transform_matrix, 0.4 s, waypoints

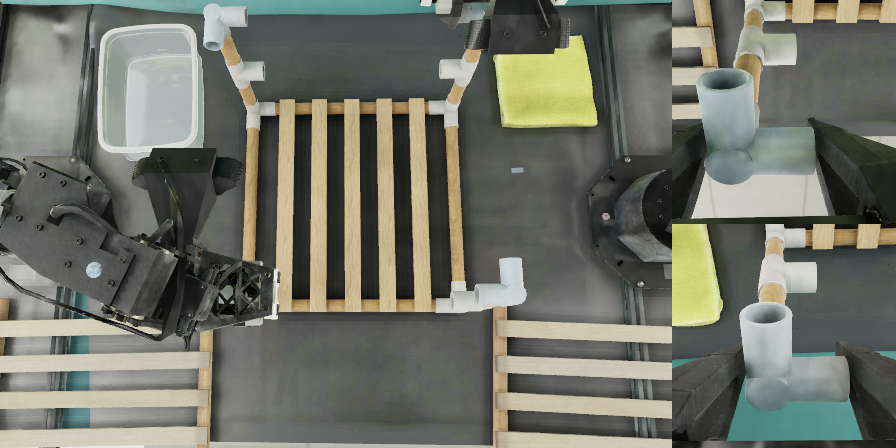R 190 -150 258, 0 0 -100, -1 100 0, 46. L -133 139 256, 0 0 -100, 0 -100 0, 48. Camera -163 -1 811, 20 2 -98, 1 -100 -2
right matrix: -1.000 -0.009 0.003 0.190 -0.009 1.000 0.002 -0.150 -0.003 0.002 -1.000 0.258; gripper: 0.046
left matrix: 1.000 -0.004 0.000 -0.133 -0.004 -1.000 -0.003 0.139 0.000 0.003 -1.000 0.256; gripper: 0.048

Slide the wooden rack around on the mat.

right matrix: -1.000 -0.009 -0.001 0.190 -0.009 1.000 -0.003 -0.150 0.001 -0.003 -1.000 0.257; gripper: 0.043
left matrix: 1.000 -0.003 0.004 -0.133 -0.003 -1.000 0.001 0.139 0.004 -0.001 -1.000 0.255; gripper: 0.043
